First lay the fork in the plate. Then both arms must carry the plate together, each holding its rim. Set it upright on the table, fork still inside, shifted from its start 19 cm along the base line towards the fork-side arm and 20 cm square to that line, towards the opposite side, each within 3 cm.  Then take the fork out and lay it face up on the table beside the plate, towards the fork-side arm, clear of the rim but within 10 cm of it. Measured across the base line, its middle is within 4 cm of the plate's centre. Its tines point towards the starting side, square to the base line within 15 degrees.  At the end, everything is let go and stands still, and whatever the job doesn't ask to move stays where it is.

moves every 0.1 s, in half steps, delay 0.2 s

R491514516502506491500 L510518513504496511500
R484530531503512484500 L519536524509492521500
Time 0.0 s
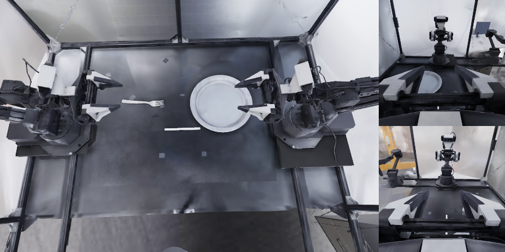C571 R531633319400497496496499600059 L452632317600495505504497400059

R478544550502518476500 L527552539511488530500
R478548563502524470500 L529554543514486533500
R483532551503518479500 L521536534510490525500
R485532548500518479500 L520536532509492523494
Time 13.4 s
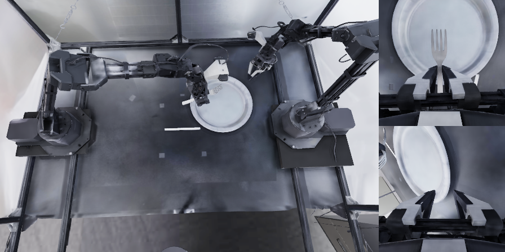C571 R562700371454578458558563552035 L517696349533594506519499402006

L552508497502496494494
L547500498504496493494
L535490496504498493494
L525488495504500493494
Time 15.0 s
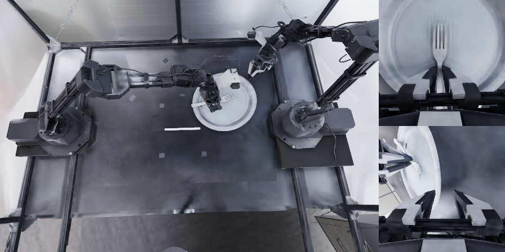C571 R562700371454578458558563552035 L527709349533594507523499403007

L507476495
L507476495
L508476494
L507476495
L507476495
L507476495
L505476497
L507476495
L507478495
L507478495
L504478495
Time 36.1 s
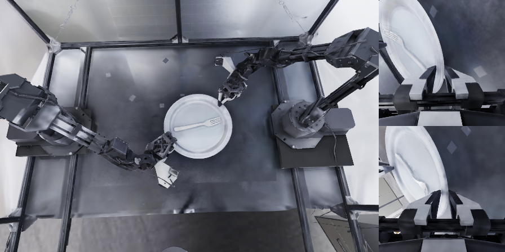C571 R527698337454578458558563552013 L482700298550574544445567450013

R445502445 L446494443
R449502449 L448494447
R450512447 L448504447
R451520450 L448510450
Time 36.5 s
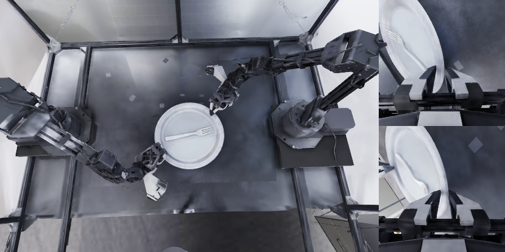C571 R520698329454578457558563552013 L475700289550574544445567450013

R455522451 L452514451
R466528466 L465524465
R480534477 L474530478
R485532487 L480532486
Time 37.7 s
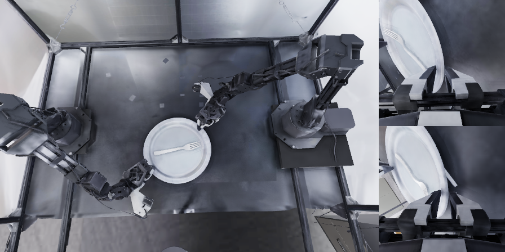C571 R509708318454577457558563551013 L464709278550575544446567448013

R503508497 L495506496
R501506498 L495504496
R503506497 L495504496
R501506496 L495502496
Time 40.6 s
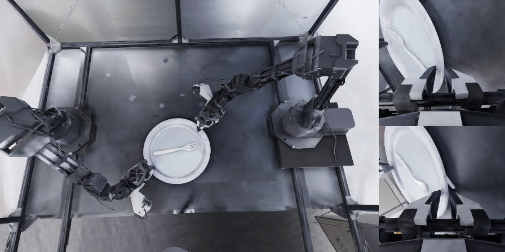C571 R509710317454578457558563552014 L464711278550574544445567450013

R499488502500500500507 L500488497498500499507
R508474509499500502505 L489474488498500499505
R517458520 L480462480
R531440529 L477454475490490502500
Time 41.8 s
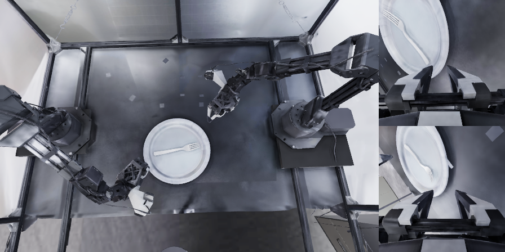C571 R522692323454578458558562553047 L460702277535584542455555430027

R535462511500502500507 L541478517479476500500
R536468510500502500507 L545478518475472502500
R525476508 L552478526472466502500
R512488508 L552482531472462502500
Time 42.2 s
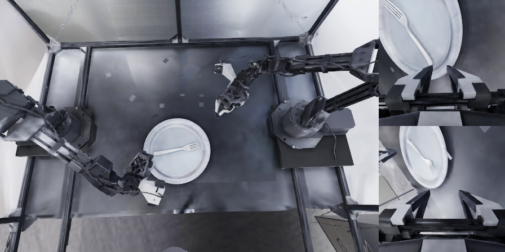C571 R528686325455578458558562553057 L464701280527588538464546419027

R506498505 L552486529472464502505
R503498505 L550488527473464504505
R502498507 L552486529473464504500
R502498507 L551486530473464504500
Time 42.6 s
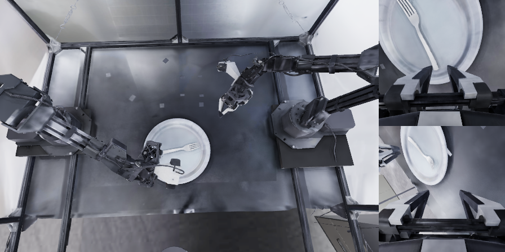C571 R530684325455578457557562554059 L471700285517594528482531407030

R502498507 L552486529473466504500
R500498506 L552486529473466504500
R502500504 L538488520480478502500
R500498506 L535494517484480500500
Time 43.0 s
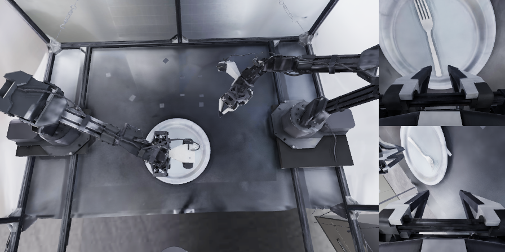C571 R530684325455578458557562553059 L478700291506599515505515401031

R500498506 L535496511484482500500
R500498506 L535496514484482500500
R500498506 L530494515488486498500
R500498506 L523496509491490498500
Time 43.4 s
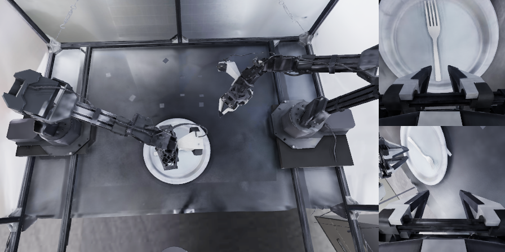C571 R530684325455578458557562553059 L482701294502600507517506402031

R502498504 L520500501493494496500
R503498505 L520502501493494496500
R500498506 L520502504493492496500
R502498504 L520502504493492496500
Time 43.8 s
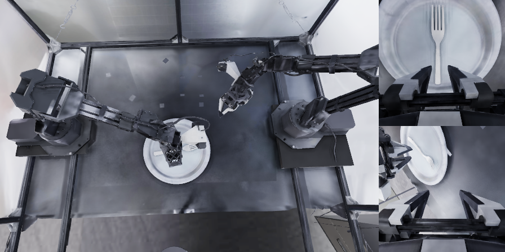C571 R530684325455578458557562553059 L483703295500600503522503402031

R502498507 L520498504494494495500
R500498506 L519492503497498495500
R500498506 L517488501498498493500
R500498506 L517486501498500493500
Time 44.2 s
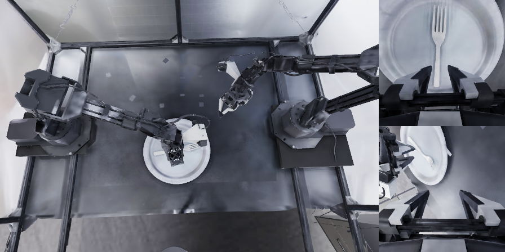C571 R530684325455578458557562553059 L483705295499600500525501403031

R500496506 L519484503498500493500
R500496506 L513486503
R502500504 L515484505
R502498504 L515486505
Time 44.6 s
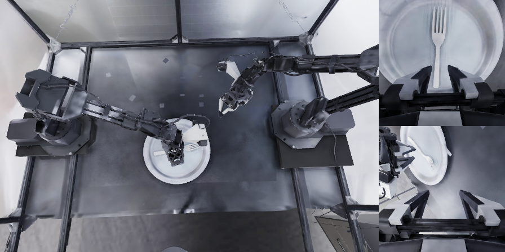C571 R530684325455578458557562553059 L484705295500600500526500403031

R502498507 L514484502
R500498506 L515486505
R500498506 L514486502
R500498506 L513486503
R500498506 L514486502
R502498504 L516484503
R500498506 L513486503
R500498506 L513486503
R502500504 L516484503
R500498506 L513486503
R500498506 L514486502
R502498507 L514486502
R500498506 L516484503
R502498504 L515486505
R502498504 L514484502
R500498506 L514484502
R502498507 L515486505
R502498504 L514486502
R502498504 L512490505
R500498506 L510494506500504494500
R502498504 L508498506498506496500
R502498504 L502502507500508497500
R502498504 L504504511500506497500
R500498506 L503504508500506497500
R503500505 L503506508500508497500
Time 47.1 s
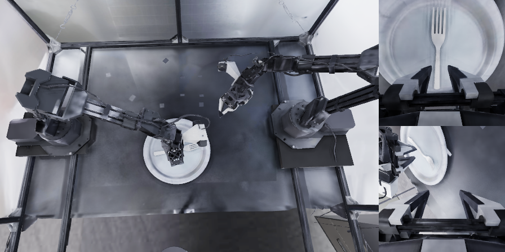C571 R530684325455579458558562553059 L484706295500600500523500403031

R500498506 L505510507498508496500
R500498506 L505506507500506497500
R500498506 L508506506
R500498506 L506508505
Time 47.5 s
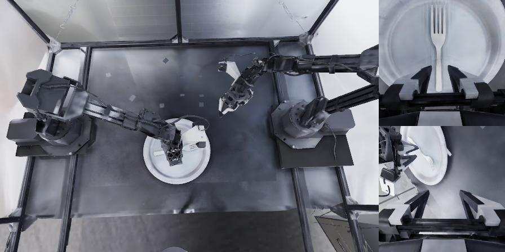C571 R530684325455579458558562553059 L483709296501600500519500402031

R500498506 L506506505
R499496507 L507506504
R500498506 L506508505
L507504504
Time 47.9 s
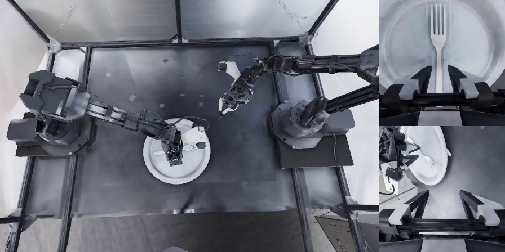C571 R530684325455579458558562553059 L483711296501600500519500402031

R500498503 L507506504
L509508505
L506510505
L500500500500500500500
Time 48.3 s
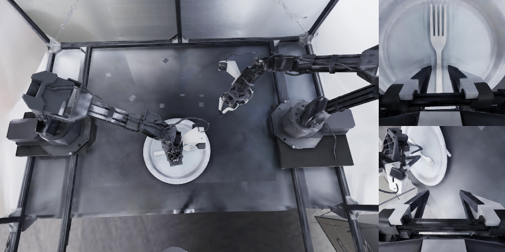C571 R530684326454578458558562553059 L483713296501600500519500402031

hold
L500500500
L498498499
L502496501
L503494500
L503492500
L504490498
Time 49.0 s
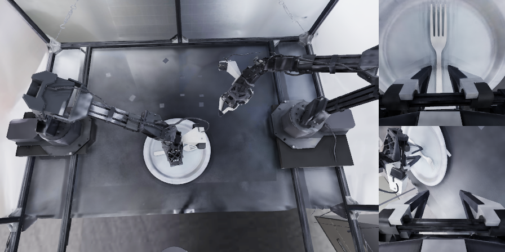C571 R530684325454578458558562552059 L483713296501600500519500402031

L507488498
L508490499
L510490498
L510490498
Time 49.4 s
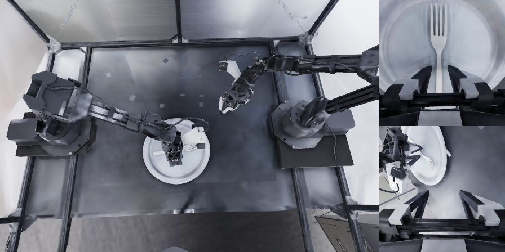C571 R530684326454578458558562552059 L483713296499600500520500402031

L511490499
L513482498
L511474499
L511476499498502496494
L517476496498502493494
L517476496499502492500
L518476497499500492500
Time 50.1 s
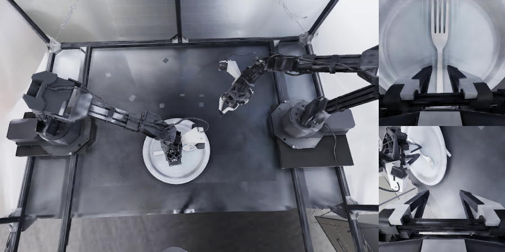C571 R530684326454578458558562552059 L482713296497600500520501402026

L520474498499502492500
L517476499498502493500
L517476499498502493474
L517476496498502493474
L518476497499502492487
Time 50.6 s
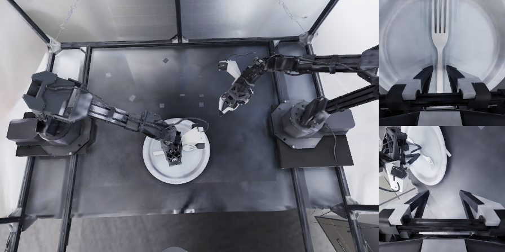C571 R530684326454578458558562552059 L482713296497600501520501402019

L520476496499502492491
L518476497499502492491
L518476497498502493491
L518452497498500493491
L515430497498500493491
L507416495498486490491
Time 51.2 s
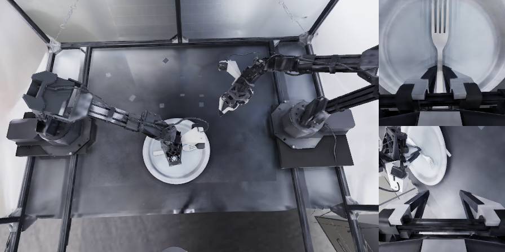C571 R530684326454578458558562552059 L482712296497600501520501402009

L501408496498468487491
L485418493499460489491
L465432494499460492491
L452450491498460493491
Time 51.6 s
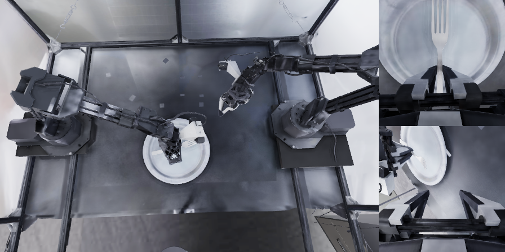C571 R530684326454578458558562552059 L480702296499600500536501407009

L447462494500460494491
L446472493500460494491
L444478492498460493491
L444482492498460493491
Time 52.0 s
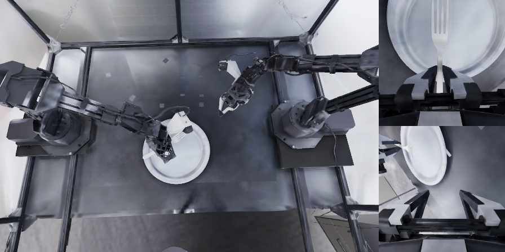C571 R530684326454578458558562552059 L471697296498600500558501418009

L443484493498460493491
L441488492500460494491
L440490493500458494491
L441490492500460494491
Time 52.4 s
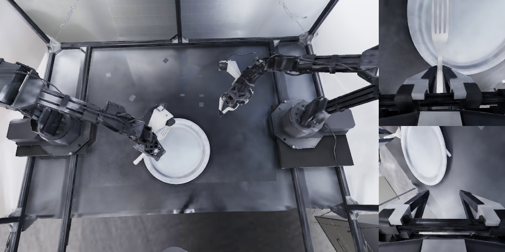C571 R530684326454578458558562552059 L460696295499600500578500438009

L441492495500460497491
L443500496500460497491
L444508494498460496491
L450524494498460496491
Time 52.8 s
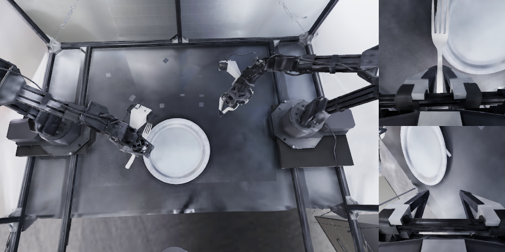C571 R530684326454578458558562552059 L448696294500600500594500465009

L456534494500460497491
L470542495500464497491
L481540497500470497491
L490536499498474499491
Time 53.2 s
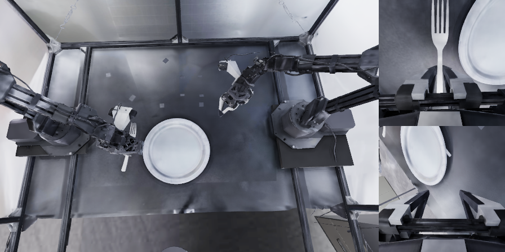C571 R530684326454578458558562552059 L440702293501600500600499492009

L496524499500486500491
L498522499
L498522499
L498522499
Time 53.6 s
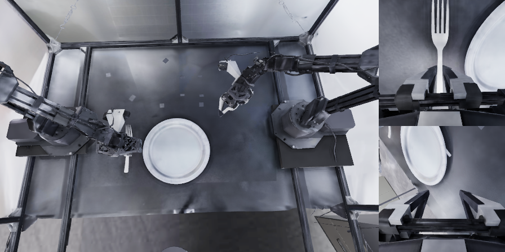C571 R530684326454578458558562552059 L439706293503600499600497503009

L497522500
L497522500
L498520499
L497520500
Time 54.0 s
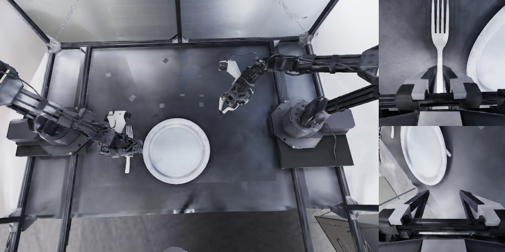C571 R530684326454578458558562552059 L439710293503600499600497504009

L497514500
L500506500
L497504500
hold
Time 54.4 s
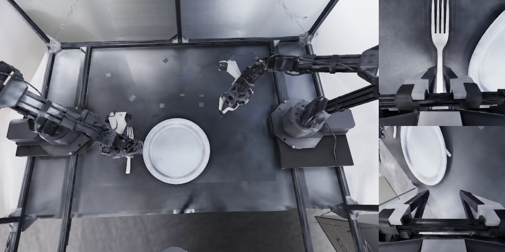C571 R530684326454578458558562552059 L439712293503600499600497504009

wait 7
L500504500
L501506498
L501508498500498500519
L500504500500498500520
L500502500500500500515
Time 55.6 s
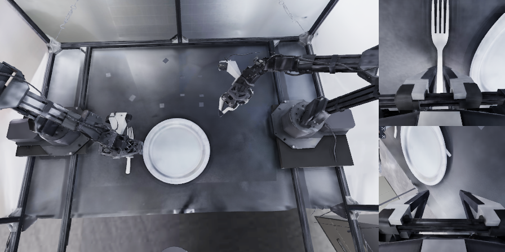C571 R530684326454578458558562552059 L439713293502600500600498503011

hold
hold
hold
L497502500
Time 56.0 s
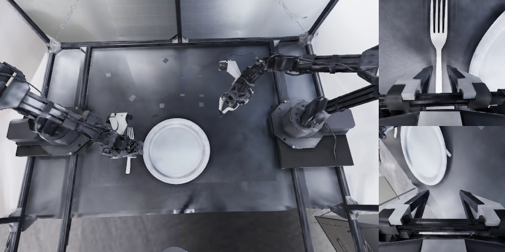C571 R530684326454578458558562552059 L439713293503600500600497503027

L497478500
L496456499
L494420498498498499511
L494398495498500496510
L488390495497498495519
L481392494498498493515
